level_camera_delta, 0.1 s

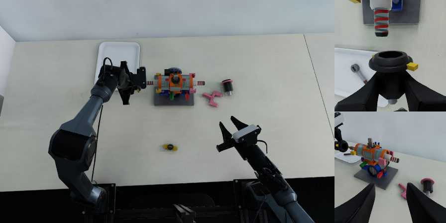R 223 786 242, -42 25 87, 90 -1 43, 42. L -136 854 416, 16 94 29, 6 28 -96, 36. Camera 993, 1 94 34, 100 -1 0

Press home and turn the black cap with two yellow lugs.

R495498501501498502501 L513500516506507505464
